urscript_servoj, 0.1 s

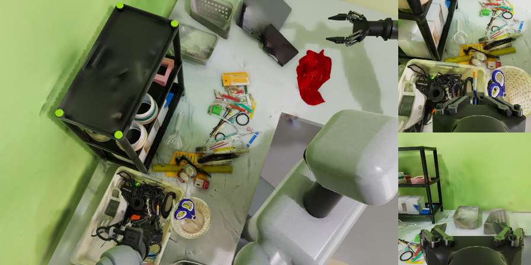R joints 50 -43 -56 91 59 -25 -79, 290 -573 298, 84 46 -27, 48 -88 -2, 89. L joints 50 58 -2 -120 -88 2 55, 310 291 220, 20 -50 -84, -89 -45 5, 5. Camera 150 279 1273, 22 -25 -94, -75 -66 0
servoj([0.8703, -0.7523, -0.9724, 1.5887, 1.0279, -0.4338, -1.3720]) # right
rq_move(0) # right
servoj([0.8668, 1.0125, -0.0324, -2.0993, -1.5313, 0.0308, 0.9552]) # left
rq_move(241) # left

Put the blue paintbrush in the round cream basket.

servoj([0.7571, 1.0194, -0.0089, -2.1493, -1.5639, -0.0056, 1.0561]) # left
rq_move(255) # left
